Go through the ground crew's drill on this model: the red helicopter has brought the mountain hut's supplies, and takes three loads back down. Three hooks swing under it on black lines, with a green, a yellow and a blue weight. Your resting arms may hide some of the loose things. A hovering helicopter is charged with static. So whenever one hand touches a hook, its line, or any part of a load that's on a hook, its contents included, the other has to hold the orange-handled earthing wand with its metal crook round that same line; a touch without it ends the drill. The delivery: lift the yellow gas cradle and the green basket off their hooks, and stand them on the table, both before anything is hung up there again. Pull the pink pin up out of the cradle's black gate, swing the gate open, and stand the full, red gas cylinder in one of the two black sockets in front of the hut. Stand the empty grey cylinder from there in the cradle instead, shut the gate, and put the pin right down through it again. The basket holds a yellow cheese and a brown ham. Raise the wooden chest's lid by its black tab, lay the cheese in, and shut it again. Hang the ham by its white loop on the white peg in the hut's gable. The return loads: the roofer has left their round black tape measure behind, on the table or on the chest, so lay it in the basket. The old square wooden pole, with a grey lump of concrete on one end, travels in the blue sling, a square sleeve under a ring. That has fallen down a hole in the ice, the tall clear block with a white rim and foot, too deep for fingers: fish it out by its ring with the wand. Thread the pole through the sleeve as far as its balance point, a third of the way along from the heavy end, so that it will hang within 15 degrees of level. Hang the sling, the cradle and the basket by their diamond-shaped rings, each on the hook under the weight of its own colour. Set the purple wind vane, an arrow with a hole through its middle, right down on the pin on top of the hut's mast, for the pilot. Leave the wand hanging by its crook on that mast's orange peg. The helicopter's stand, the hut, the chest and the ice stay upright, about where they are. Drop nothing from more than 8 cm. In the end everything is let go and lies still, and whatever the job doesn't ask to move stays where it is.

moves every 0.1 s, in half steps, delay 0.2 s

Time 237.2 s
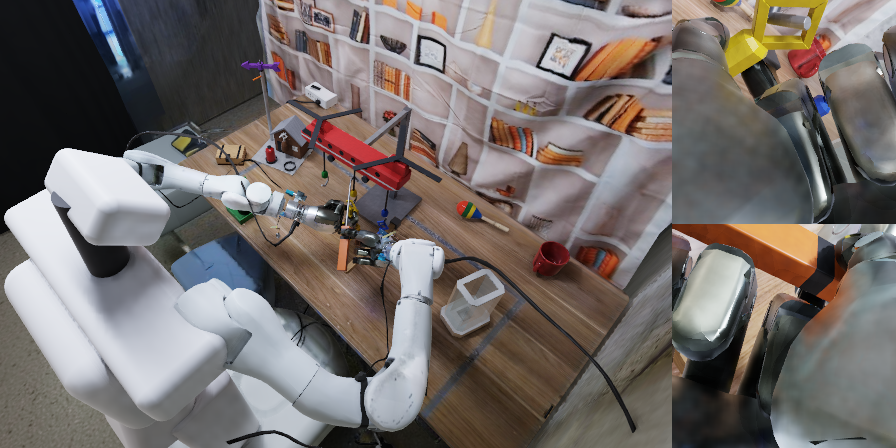C553 R506738419408519533472407475014e521692296 L512758455574518565566498425014e361718460

L507512507
L505510503
L500510500
L500506498
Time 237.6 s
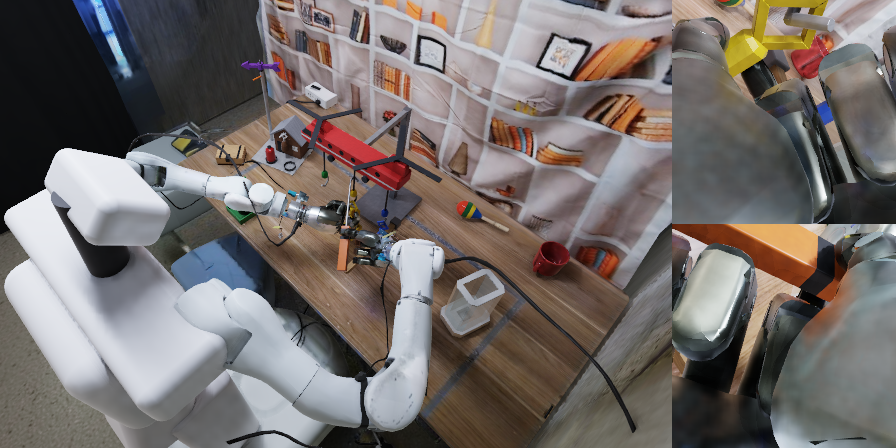C553 R506738419408519533472407475014e521692296 L514760456574518565566498425014e362719459

L499504496
L499502496
hold
hold
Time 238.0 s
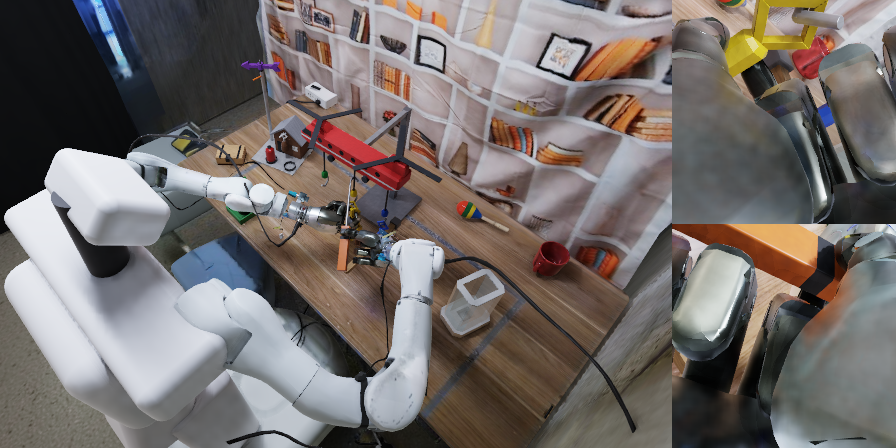C553 R506738419408519533472407475014e521692296 L514761456574518565566498425014e362719459

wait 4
L500500500500500500525
L500500500500500500525
L500500500500500500518
hold
hold
hold
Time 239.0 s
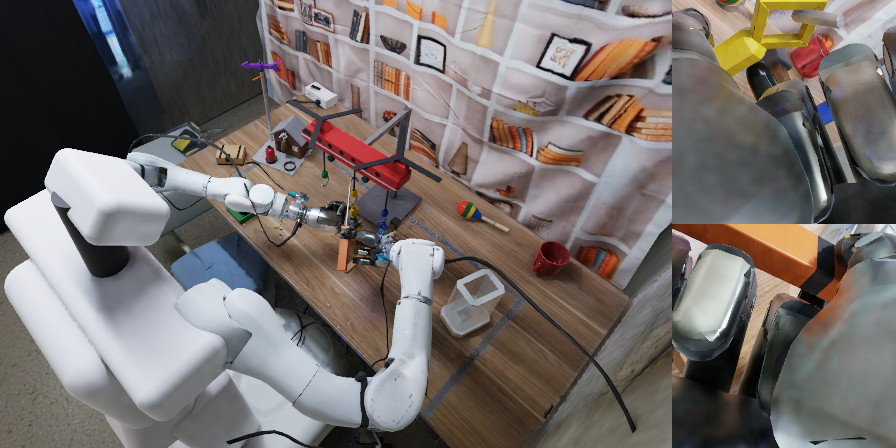C553 R506738419408519533472407475014e521692296 L514761456574518565566498425033e362719459

hold
hold
hold
hold
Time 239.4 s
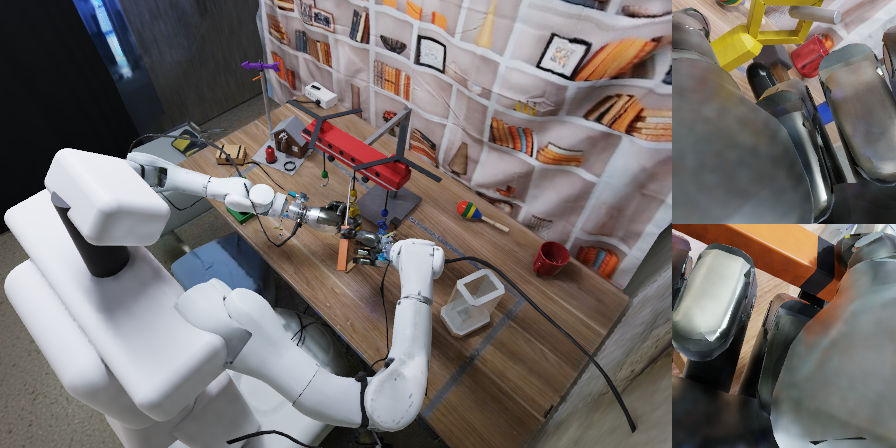C553 R506738419408519533472407475014e521692296 L514761456574518565566498425033e362719459

hold
hold
hold
hold
hold
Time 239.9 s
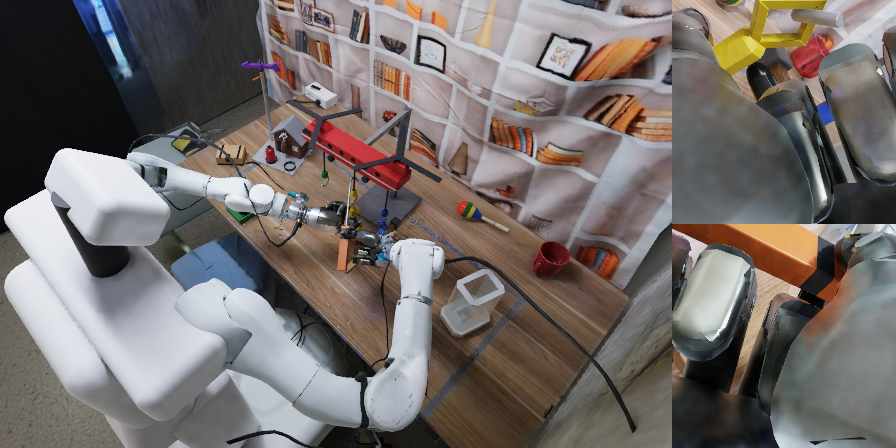C553 R506738419408519533472407475014e521692296 L514761456574518565566498425033e361719459

hold
L486498488
L475494477
L466494470
L466494470
L470496474485498496500
L477496479468498490500
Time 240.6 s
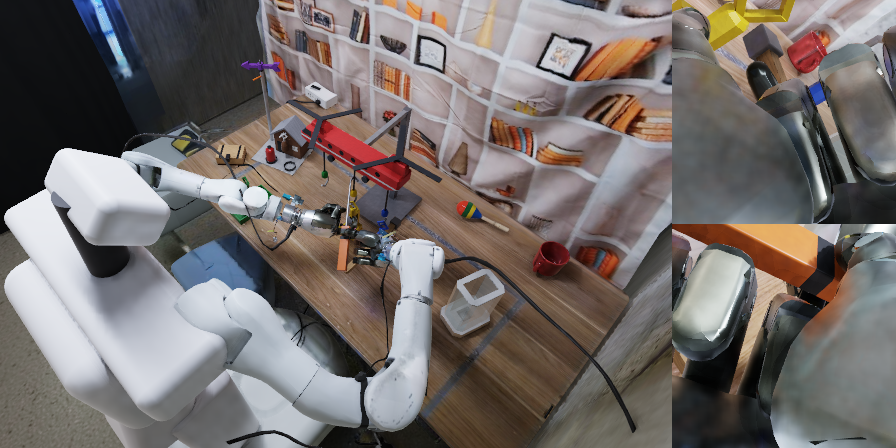C553 R506738419408519533472407475014e521692296 L508759451574518565566498425033e358718458

L478496485462496487500
L477500491464492487500
L474502489462492487500
L474502487462492489500
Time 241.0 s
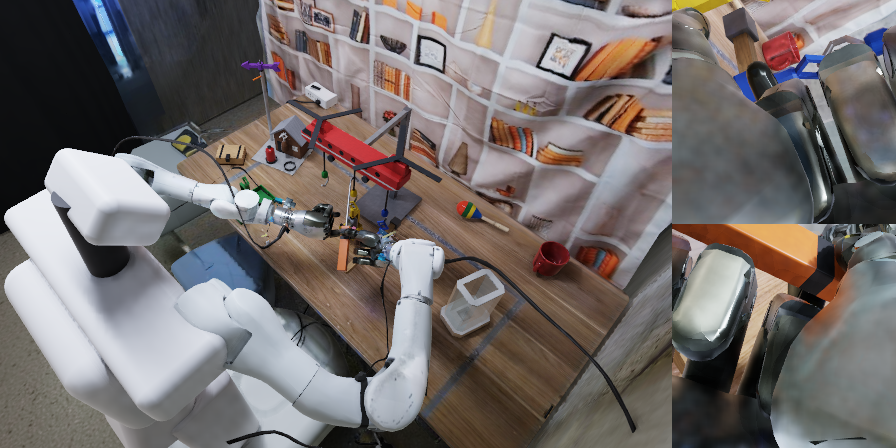C553 R506738419408519533472407475013e521692296 L503757446574528561567470432033e352720455

L475502491464492489500
L474500489462490489500
L473500494462490489500
L475496491462490487500
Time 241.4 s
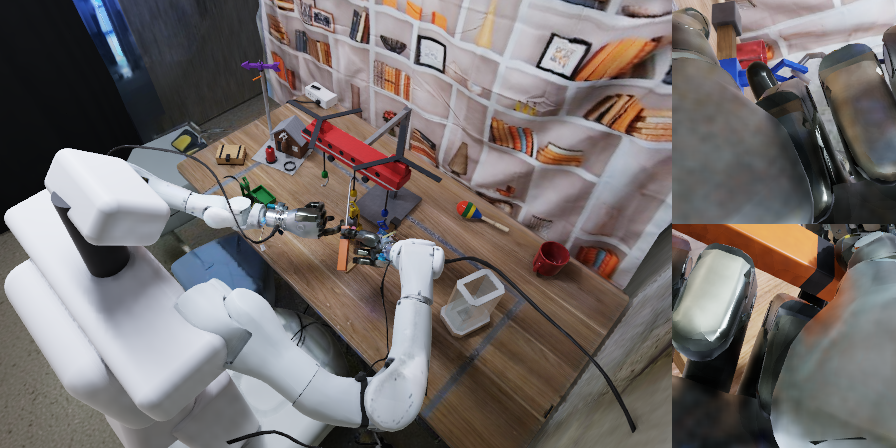C553 R506738419408519533472407475014e521692296 L499757445573537557567451445033e348722451

L473496498464488487500
L472498500464488489500
L472496502464488487500
L472492504464488487500
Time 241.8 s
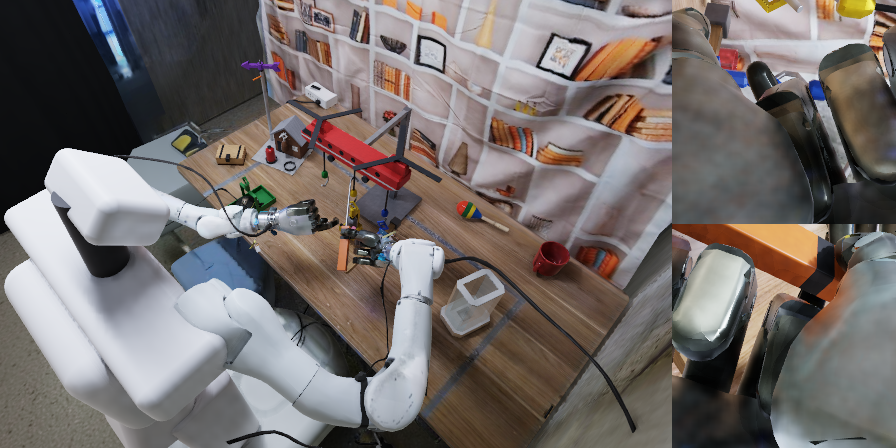C553 R506738419408519533472407475013e521692296 L493755445573545551565431469033e344724446

L471494508464486487500
L469492512464486487500
L470494516464486487500
L468492518466486485500
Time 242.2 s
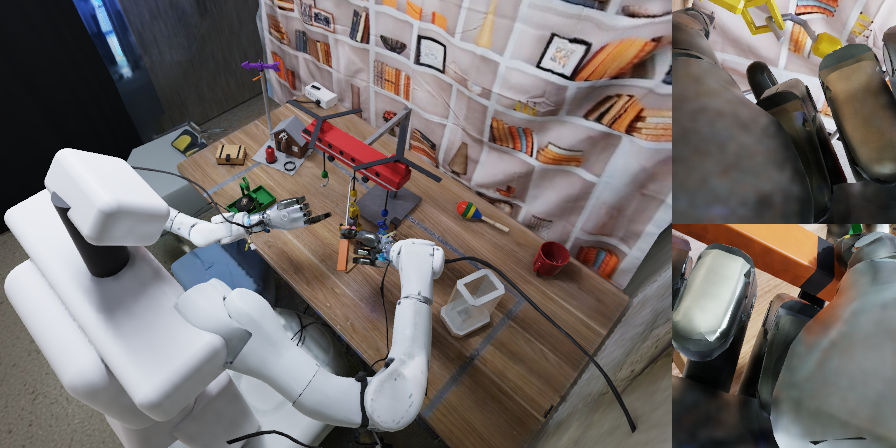C553 R506738419408519533472407475014e521692296 L488754447573550546560421492033e341726442

L467490523466486485500
L467492525466486485500
L465490527466486485500
L463490527466486485500
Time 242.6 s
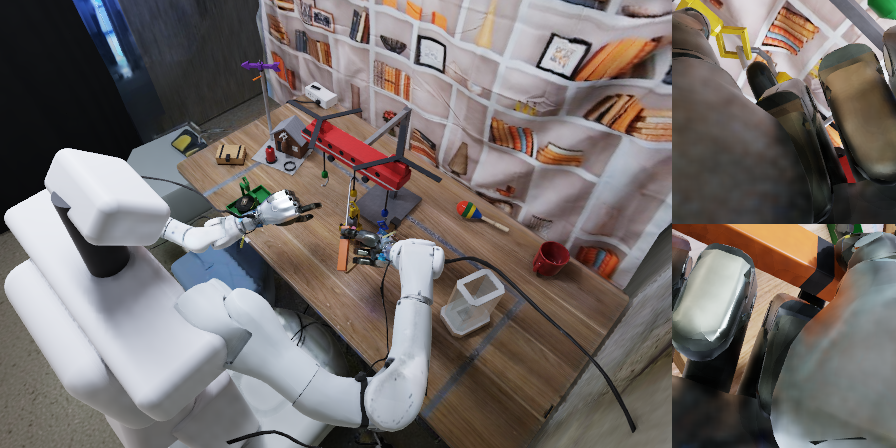C553 R506738419408519533472407475013e521692296 L482752452574553540550416518033e337726438

L463488527467488482500
L462488529467488482500
L460490530467488482500
L459488528467488482500
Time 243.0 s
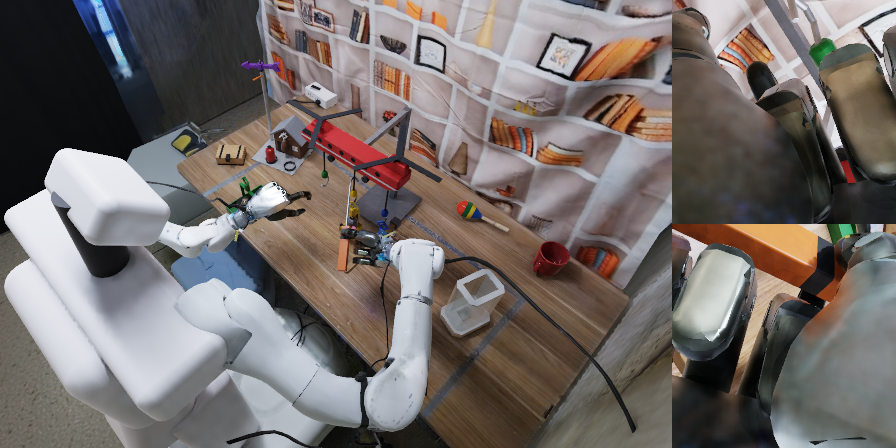C553 R506738419408519533472407475013e521692296 L475751457577553534537418544033e333725435

L457490528467490482500
L455488526467490480500
L451488529467492480500e459482465
L451488527465494483500e456480460
